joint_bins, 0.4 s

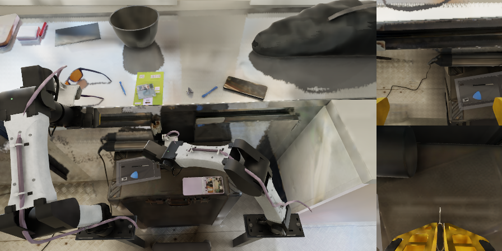R joints 64 124 90 -42 26 58, 260 74 33, 48 2 -88, 6 -100 1, 5. L joints 14 78 99 -85 5 12, 273 363 304, 45 2 -89, 2 -100 -1, 94. Camera -126 15 859, 56 -1 -83, -1 -100 1

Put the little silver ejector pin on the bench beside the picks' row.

129 135 129 132 129 129 7 128 128 128 128 128 128 255
